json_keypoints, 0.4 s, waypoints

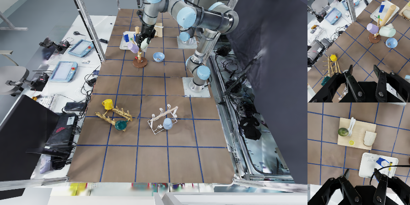R 633 -583 305, -1 1 -100, -17 99 1, 83. L 514 379 480, 24 -14 -96, -74 -67 -9, 72. Camera 447 1137 1015, -2 -49 -87, -100 -1 3
{"right": {"points": [634.3, -584.3, 425.3, 641.7, -634.0, 304.7, 624.5, -532.2, 305.9]}, "left": {"points": [485.8, 395.6, 595.1, 480.2, 348.6, 475.6, 548.4, 410.2, 483.8]}}

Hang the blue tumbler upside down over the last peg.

{"right": {"points": [634.2, -584.3, 425.2, 641.8, -634.2, 304.7, 624.6, -531.9, 305.8]}, "left": {"points": [403.5, 585.7, 636.0, 376.2, 523.5, 526.9, 447.9, 580.4, 515.5]}}
